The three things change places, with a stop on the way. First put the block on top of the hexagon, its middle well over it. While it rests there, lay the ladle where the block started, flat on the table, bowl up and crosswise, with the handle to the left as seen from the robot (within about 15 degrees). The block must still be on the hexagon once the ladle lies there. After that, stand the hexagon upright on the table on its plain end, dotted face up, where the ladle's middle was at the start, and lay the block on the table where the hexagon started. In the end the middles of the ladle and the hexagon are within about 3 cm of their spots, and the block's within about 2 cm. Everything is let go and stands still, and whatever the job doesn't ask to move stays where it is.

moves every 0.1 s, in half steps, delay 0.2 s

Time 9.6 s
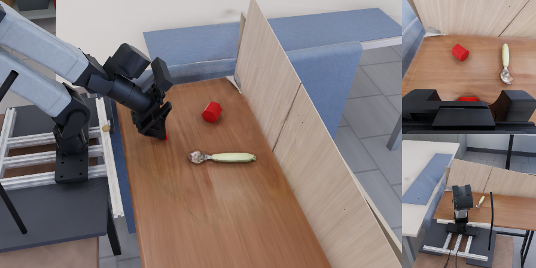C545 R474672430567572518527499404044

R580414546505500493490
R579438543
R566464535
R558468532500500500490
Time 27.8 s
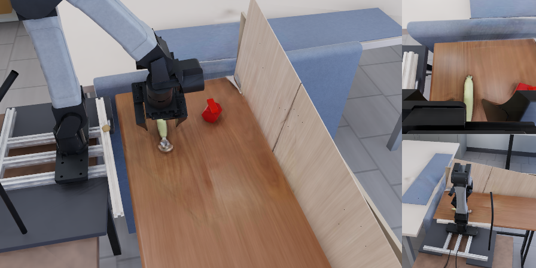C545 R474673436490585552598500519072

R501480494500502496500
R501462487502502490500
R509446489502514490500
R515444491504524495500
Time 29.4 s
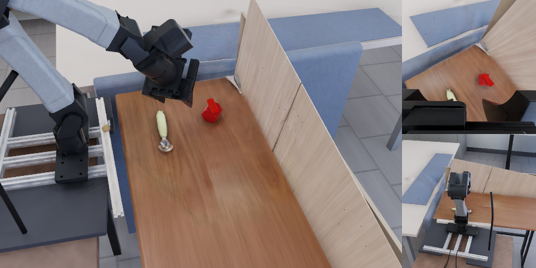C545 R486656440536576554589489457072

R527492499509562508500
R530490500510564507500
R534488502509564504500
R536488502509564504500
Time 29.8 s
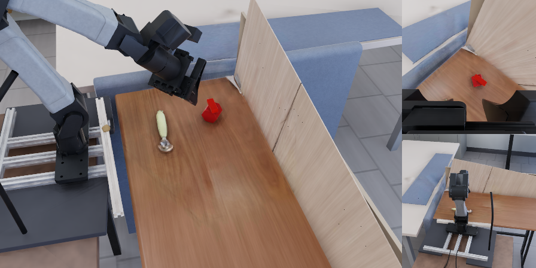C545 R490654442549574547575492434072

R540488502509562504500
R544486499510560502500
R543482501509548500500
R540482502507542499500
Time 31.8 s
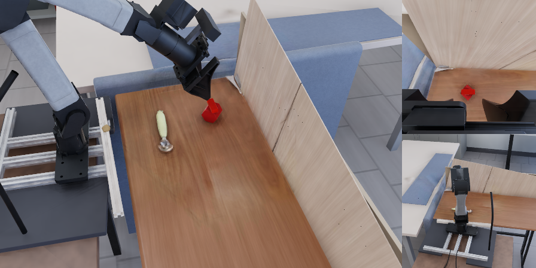C545 R502650445569570518526500403072

hold
hold
hold
R510520502500496500500
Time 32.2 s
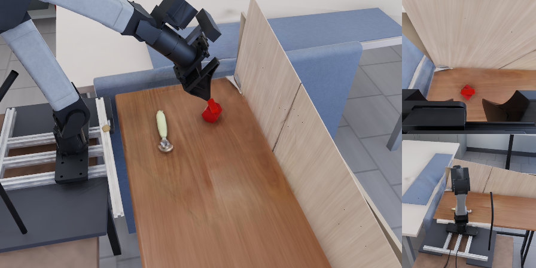C545 R502650445568571518526500403072

R521538502500494500500
R521548502499492502500
R511550496498490506500
R502546494498490506500
R498544495498490504500
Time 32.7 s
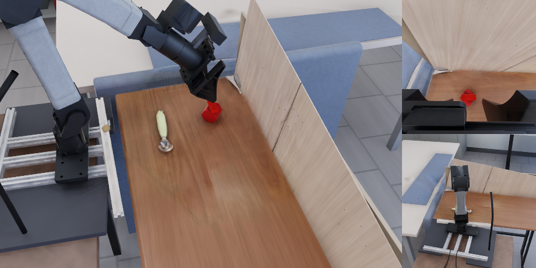C545 R506655446569570519526500404072

R492542494498492504500
R487544490497492507500
R486544487497494507500
R488542488498494506500
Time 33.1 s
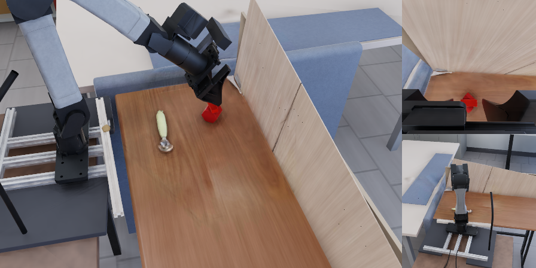C545 R509658447569569521528500404072

R487540490498494506500
R485538489497494507500
R483532488497494507500
R483526488498494506500
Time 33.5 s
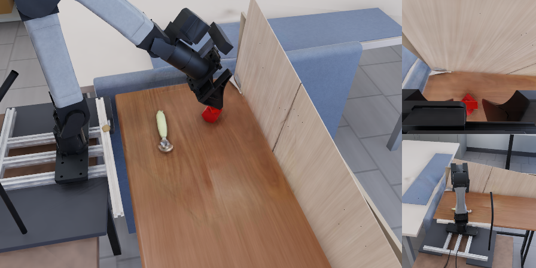C545 R509660448569569521529500404072

R485522489498494504500
R485522489498496504500
R482524486498496506500
R485520489498496506500
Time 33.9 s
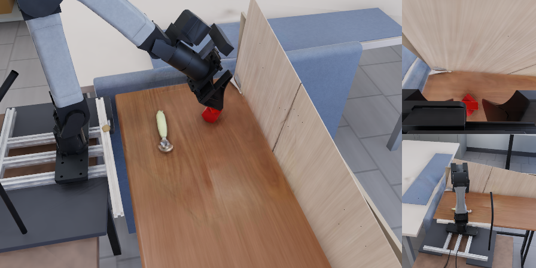C545 R509661447569569522530500405072

R493510495
R497504501
hold
hold
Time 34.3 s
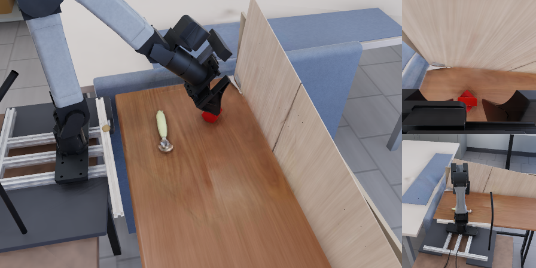C545 R507663446567571522531500405072

hold
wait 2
R500500500500500500460
R500500500500500500460
R500500500500500500460
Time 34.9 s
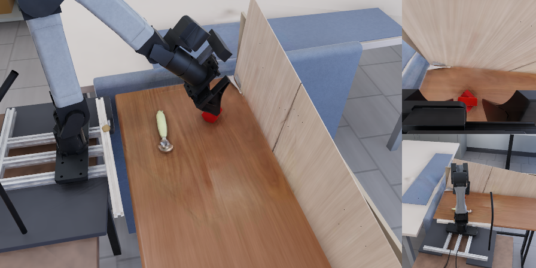C545 R507664446567571522532500405057

R500500500500500500460
R500500500500500500460
R500500500500500500460
R498482499502500494490
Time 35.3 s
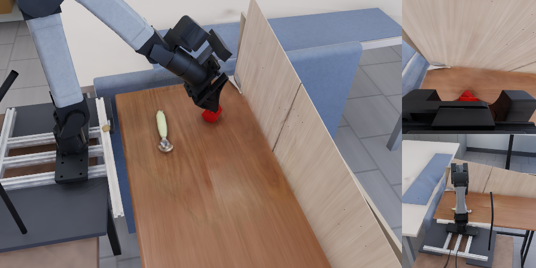C545 R507664446567571522532500405044

R498464499504500491490
R483442508504502491490
R471420518503502493490
R453436528504502495490
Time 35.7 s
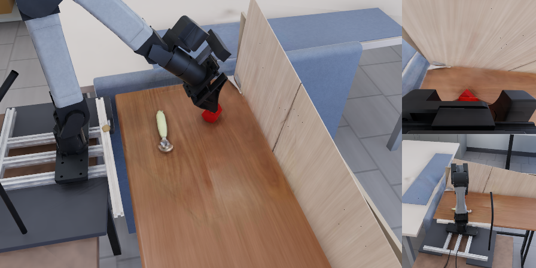C545 R506662445567571523532500405044

R446456535505504493490
R443476532504506495490
R448516519501510498490
R466540509500512500490
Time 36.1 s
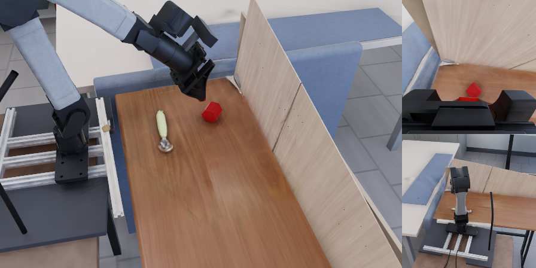C545 R496657451565571525536500407044

R481538503501512498490
R492540499500510500490
R496536498501508498490
R498534499501506498490
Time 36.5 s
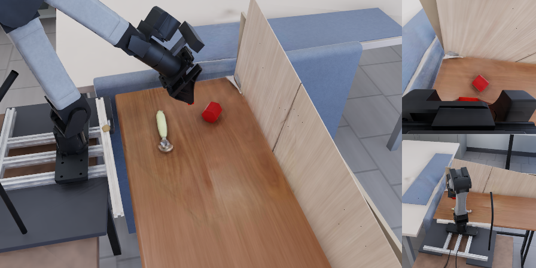C545 R491664452566572524534500406044

R496530498
R497522501
R499516502
R501512503
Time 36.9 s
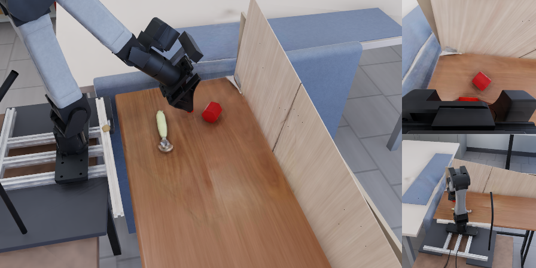C545 R491669452566571523533500406044

R499514502
R499514502
R499514502
R499508502
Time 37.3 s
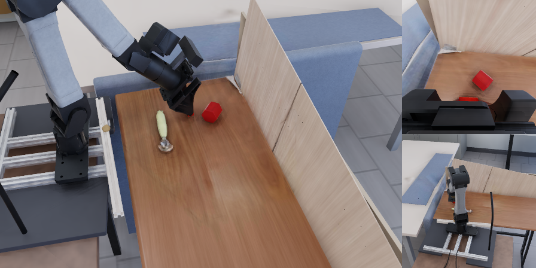C545 R491672452566571523533500405044

hold
hold
hold
R499498502500504500529
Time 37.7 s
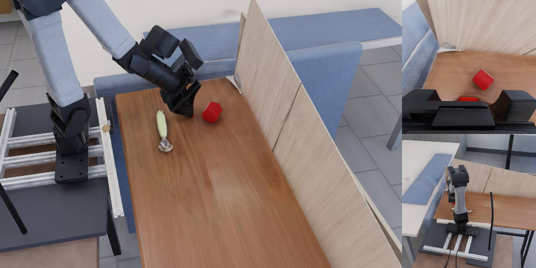C545 R491673452566571523533500405044

R497500501500504500529
R499498502500502500527
R500500500500502500507
hold
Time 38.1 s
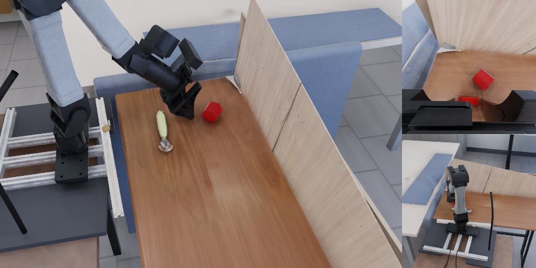C545 R491673452567571522531500405074

hold
hold
hold
R496480498503498497500
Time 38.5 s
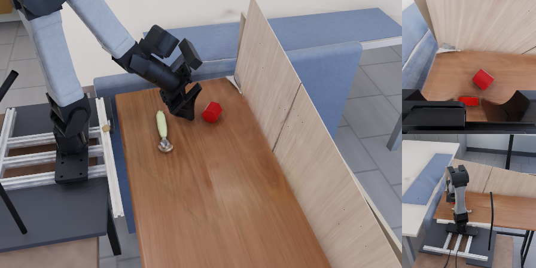C545 R491673452567571522531500405073

R493462497506498492500
R498438499508508491500
R511424505508520491500
R526432505508534492500
R549432513511544490500
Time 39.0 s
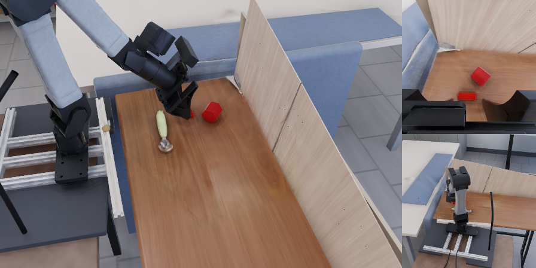C545 R487670449566573518528499404073

R555436513512550488500
R552446510511554490500
R546458505508554492500
R545460502508556492500
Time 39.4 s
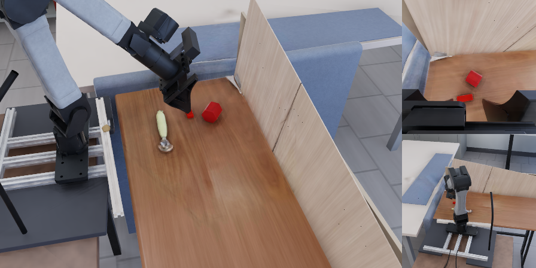C545 R492663449569573503507498400073

R549458504508556491500
R550456506509556489500
R547458507511550490500
R545462506512546488500
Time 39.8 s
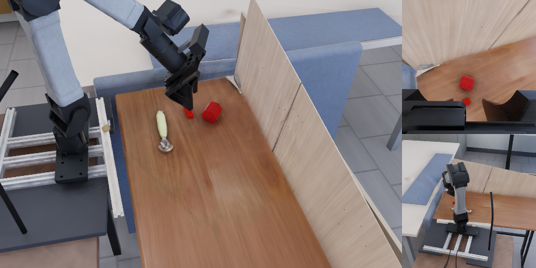C545 R496660447565574482480495402073

R535470509512532488500
R529478508509520489500
R521482507508510492500
R519484506505506493500
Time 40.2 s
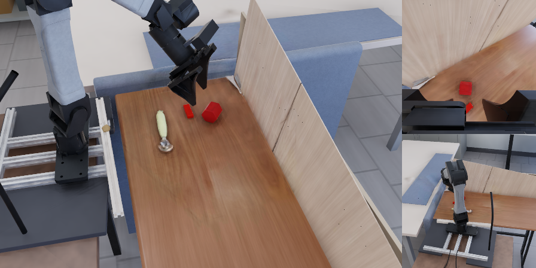C545 R499658448564572472463497407073

R517484507504504495500
R517484507504504495500
R513488506
R507494503
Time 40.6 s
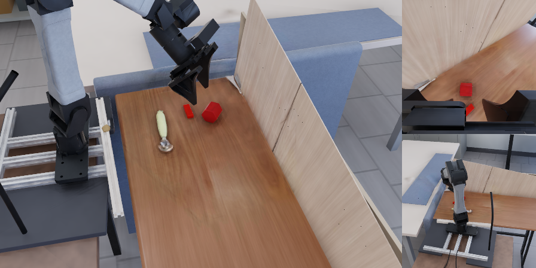C545 R500657449564571472461499408073

R503498499
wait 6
R511524496500498500493
R518544493500498500493
R514550488
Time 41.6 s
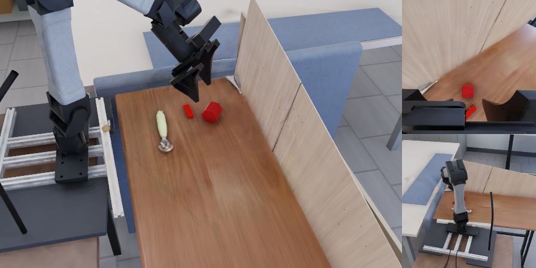C545 R502656449565571473460502408067

R496558479493494510500
R491558481493494510500
R494554484493494510500
R488548486493492510500
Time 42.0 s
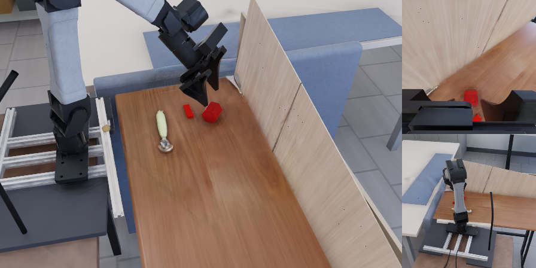C545 R507661448567569473458504409065

R486544487496492509500
R485540489496492509500
R485540489496494509500
R485540489496494509500
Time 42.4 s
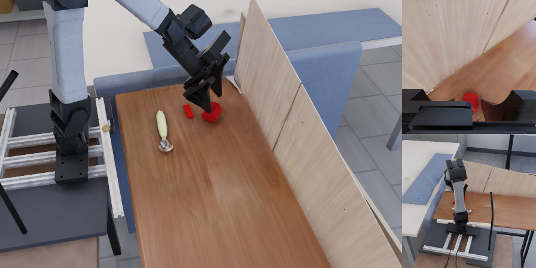C545 R509665447567569472459503409065

R485540489496494509500
R484536491496492509500
R482532492498492510500
R479526493498492510500
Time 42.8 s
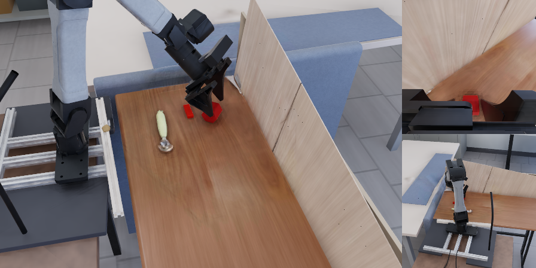C545 R510668447567569472458503409065

R479524493498494510500
R479524493497494507500
R479522493497494507500
R483518495497494507500
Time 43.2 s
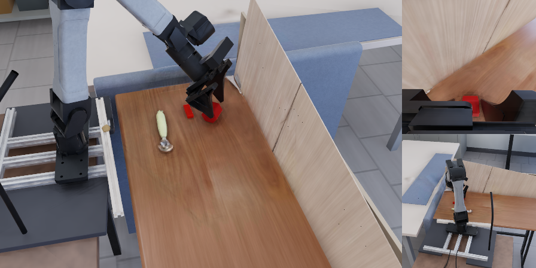C545 R509668447566570472459502409065

R489510500500496504500
R495504502
hold
hold
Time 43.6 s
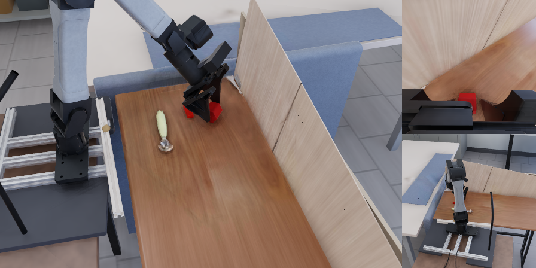C545 R507671446564572473461500408065

hold
hold
R502498501500500500460
R502498501500500500460
R502498501500500500460
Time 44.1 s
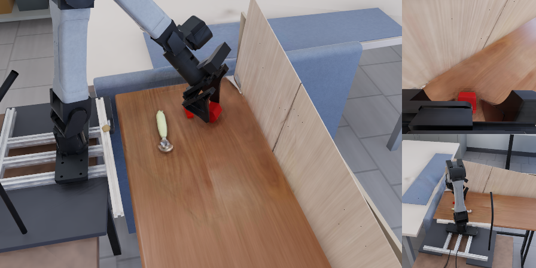C545 R507671446564572473461500408044

R502498501500500500464
R502498501500500500464
R502498501500500500464
R502478501502500494490
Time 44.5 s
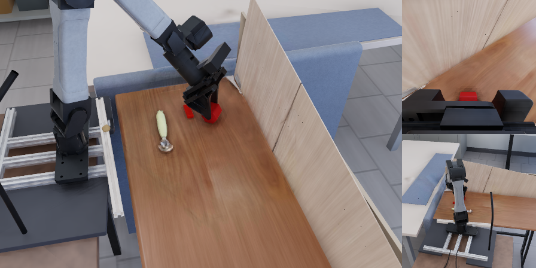C545 R507671446564572473461500408037

R500458500507500490490
R506446472506500492490
R510438446503498493490
R510452446
R505474437498494499490
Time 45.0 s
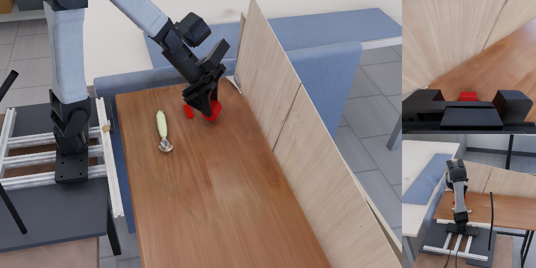C545 R508666443567570475461504408037

R503488432497492501490
R505492417497490503490
R505490443497490501490
R505488448497488501490
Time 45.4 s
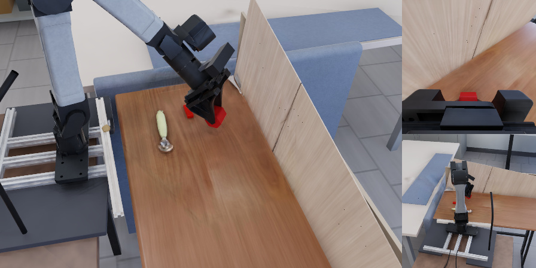C545 R510664428566571473460502408037

R508488440498488499490
R510488426498490499490
R507486444498490499490
R504498460498488499490
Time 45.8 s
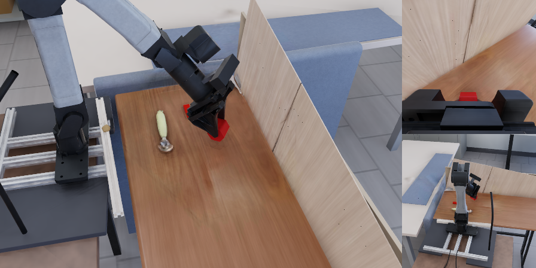C545 R511664419565571474462501408037

R505506467498488499490
R502512464498492499490
R500516470497492501490
R498520475498494504490
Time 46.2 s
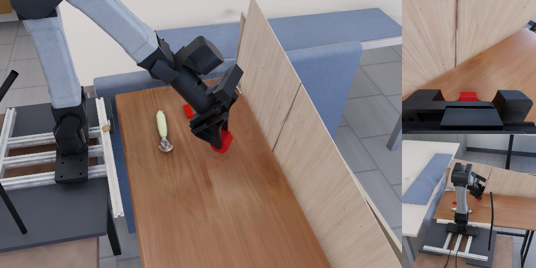C545 R513665411567570476465501406037

R496518485498494504490
R492520492
R494522499
R494526499
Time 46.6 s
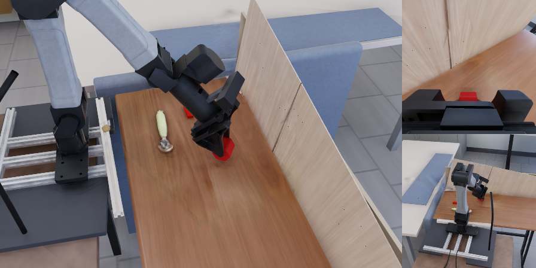C545 R513666408568570477467501406037

R493528497
R493526497
R493522497
R493514497
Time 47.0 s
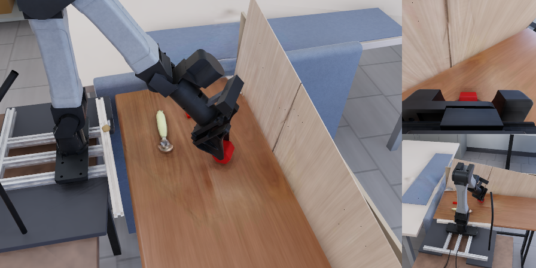C545 R513669409568570478468501405037

R495510496
R497506497
R497506497
R497506497
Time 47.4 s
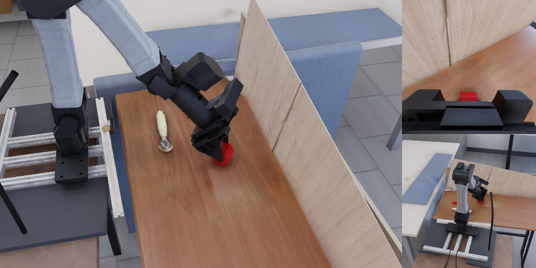C545 R513671409567570478468500405037

R497506497
R494504498
R496504498
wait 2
R498500499499500502530
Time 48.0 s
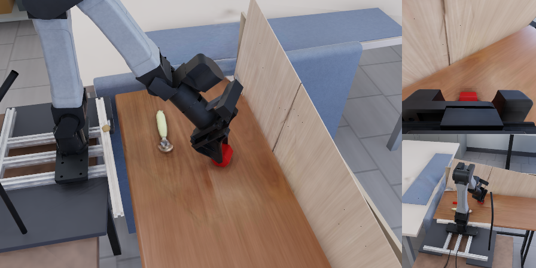C545 R513671408567571477468500405037

R498500499499500502530
R498500499499500502528
R500500500500500500508
hold
hold
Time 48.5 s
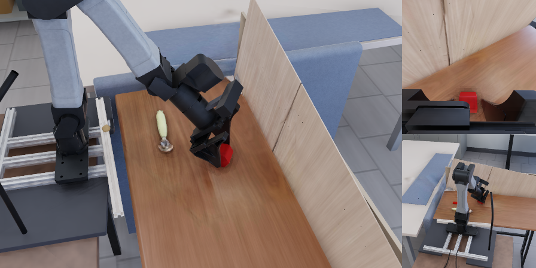C545 R513671408567571477468500405067

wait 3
R495482502502500496500
R491464505502500490500
R488428508500498489500
R493396512498496490500
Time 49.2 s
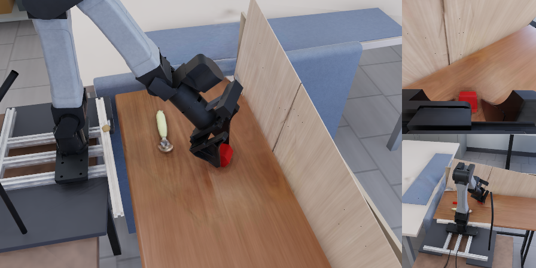C545 R511671408566571477468500405066

R506408511489488495500
R527424514481478498500
R530446511474470504500
R523458508471468507500
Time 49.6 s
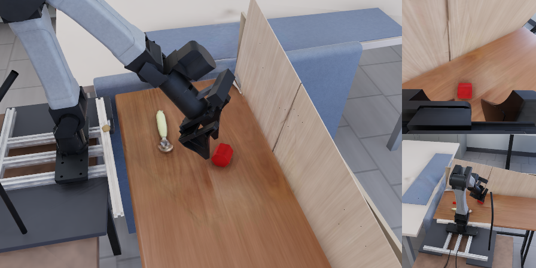C545 R507662409563575478474493404066

R521466507469466511500
R517474505466466514500
R517476505466466514500
R518476503466466514500
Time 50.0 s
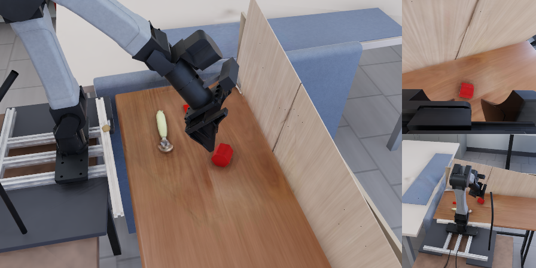C545 R506660409558578478493478403066

R518474503468466514500
R520474504468466514500
R519474506466466514500
R519474506466464514500
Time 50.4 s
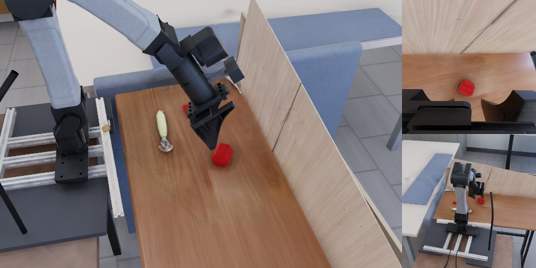C545 R506660410552582477514465407066

R520476504465466515500
R520474504467466516500
R522474505468466514500
R519474506468464514500
